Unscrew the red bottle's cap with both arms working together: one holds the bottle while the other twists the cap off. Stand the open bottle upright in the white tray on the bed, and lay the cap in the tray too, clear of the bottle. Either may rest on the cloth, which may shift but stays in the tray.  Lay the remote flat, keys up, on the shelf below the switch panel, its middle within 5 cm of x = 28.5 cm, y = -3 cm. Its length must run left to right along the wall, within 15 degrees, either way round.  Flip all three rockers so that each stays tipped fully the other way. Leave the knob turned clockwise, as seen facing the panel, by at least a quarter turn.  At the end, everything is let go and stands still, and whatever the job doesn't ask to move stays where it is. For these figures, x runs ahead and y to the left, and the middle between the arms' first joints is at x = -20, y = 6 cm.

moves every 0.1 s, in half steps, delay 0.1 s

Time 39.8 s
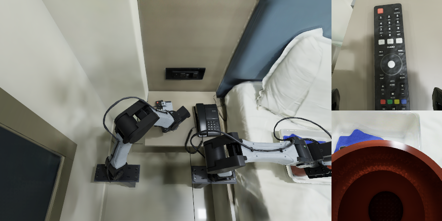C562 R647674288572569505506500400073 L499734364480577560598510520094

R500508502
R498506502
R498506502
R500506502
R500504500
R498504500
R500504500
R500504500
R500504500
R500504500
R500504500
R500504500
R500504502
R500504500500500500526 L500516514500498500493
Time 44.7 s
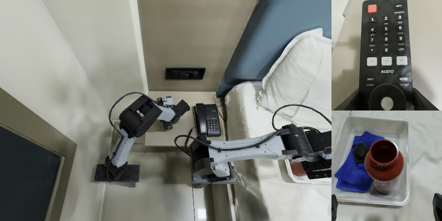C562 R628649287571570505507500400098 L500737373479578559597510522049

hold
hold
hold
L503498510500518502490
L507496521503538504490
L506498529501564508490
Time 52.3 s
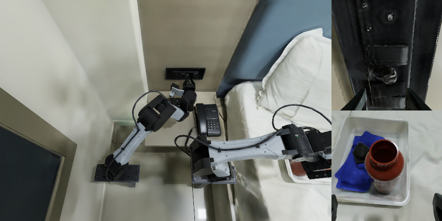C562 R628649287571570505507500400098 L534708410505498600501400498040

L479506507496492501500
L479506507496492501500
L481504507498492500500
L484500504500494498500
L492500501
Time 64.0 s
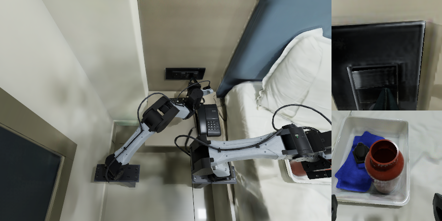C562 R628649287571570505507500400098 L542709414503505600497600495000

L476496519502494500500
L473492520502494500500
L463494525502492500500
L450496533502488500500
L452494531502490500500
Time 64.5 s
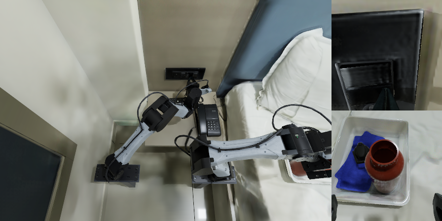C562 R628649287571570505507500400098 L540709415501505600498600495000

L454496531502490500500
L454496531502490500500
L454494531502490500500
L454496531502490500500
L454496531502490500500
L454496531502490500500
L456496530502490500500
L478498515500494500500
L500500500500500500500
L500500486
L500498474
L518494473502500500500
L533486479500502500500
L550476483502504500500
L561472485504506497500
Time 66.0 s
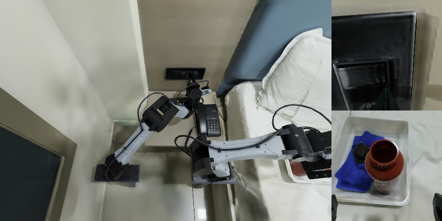C562 R628649287571570505507500400098 L542709414502506600497600494000

L537482493502502498500
L512498498500498502500
L500504500
L498504498
hold
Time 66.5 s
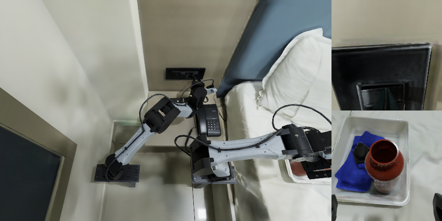C562 R628649287571570505507500400098 L547706414504505600498600495000

L501500496
L501500496
L501500496
hold
hold
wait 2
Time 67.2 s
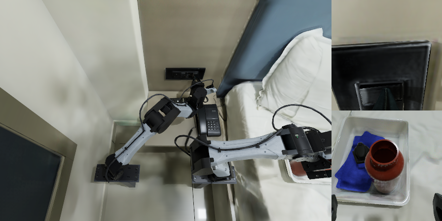C562 R628649287571570505507500400098 L547706414503505600498600495000

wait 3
L495500505500498498500
L487500510
L478500515500496498500
L473500520500494500500
L465500525500492500500
L458500530500492498500
L464506531500492498500
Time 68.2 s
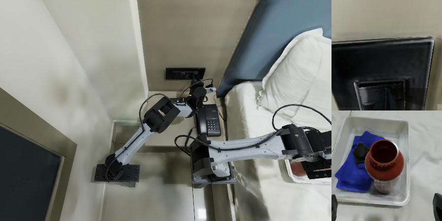C562 R628649287571570505507500400098 L546706415502504600498600496000

L465510535500492500500
L465514539500492498500
L464516543500494500500
L462514544
L461506540
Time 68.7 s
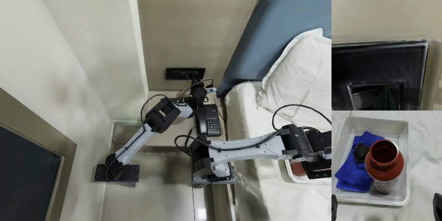C562 R628649287571570505507500400098 L546708416500504600498600496000

L459500538
L459500540
L459500538
L459500538
L461500538
L461500538
L480500519500498500500
L500500500500500500500
L497500482
L495500464
L484502446498500500515
L482494432498502500515
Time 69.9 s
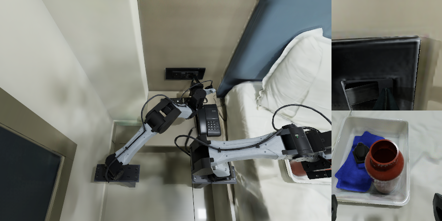C562 R628649287571570505507500400098 L544713413499506600496600494005

L485462435501502496530
L485434450505500491519
L480428460507500491527
L475440463507498491519
L475454463503500494527
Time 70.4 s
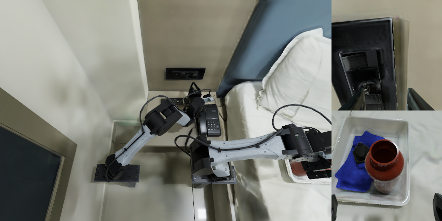C562 R628649287571570505507500400098 L541712402500506600496600494052

L477460463501500496519
L484456472503500494509
L492452483505500491500
L495454491505500491500
L495456493505500493500
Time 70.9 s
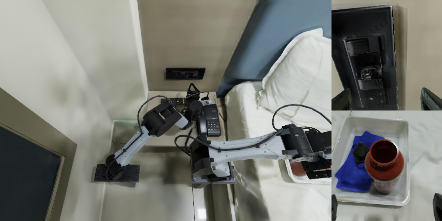C562 R628649287571570505507500400098 L539712399500507600494600493070

L495458493505500493500
L499462494503500494500
L499474496
L499492496
L500506498
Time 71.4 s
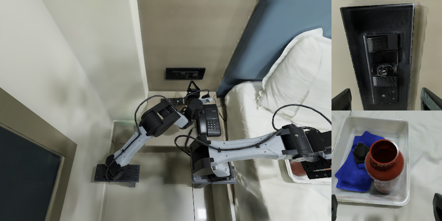C562 R628649287571570505507500400098 L539706398500504600498600496070

L500510500
L500508500
L500506500
L500506500
L500506500
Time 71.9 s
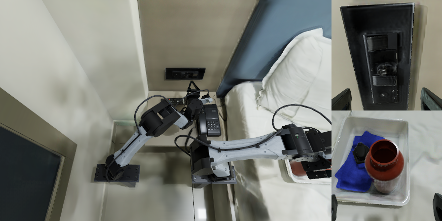C562 R628649287571570505507500400098 L539706398500504600498600496070

L500504500
L500504500
L500504500
hold
hold
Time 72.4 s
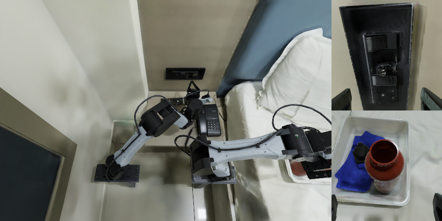C562 R628649287571570505507500400098 L539706398500505600498600495070

hold
hold
hold
hold
hold
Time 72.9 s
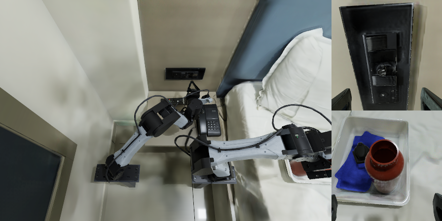C562 R628649287571570505507500400098 L539706398500505600498600495070

done
